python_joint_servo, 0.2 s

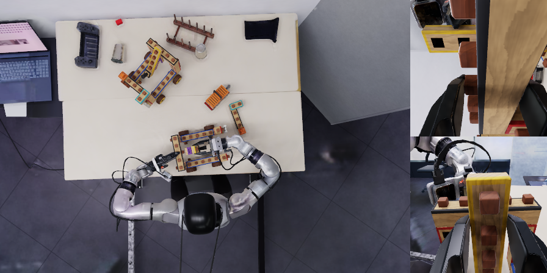R joints -71 -63 68 -8 81 -11 50, 247 14 227, -12 99 -3, 99 12 -2, 31. L joints -51 99 -73 -17 31 -36 45, 236 95 191, 38 -93 1, 0 -1 -100, 43. Camera 240 -24 1505, 5 -1 -100, -9 -100 0
right.servo_j([-1.232, -1.104, 1.191, -0.133, 1.417, -0.185, 0.875])
right.gripper.move(0.031)
left.servo_j([-0.895, 1.726, -1.272, -0.292, 0.535, -0.621, 0.785])
left.gripper.move(0.043)

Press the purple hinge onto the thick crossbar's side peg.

right.servo_j([-1.233, -1.104, 1.191, -0.134, 1.417, -0.183, 0.872])
right.gripper.move(0.000)
left.gripper.move(0.000)
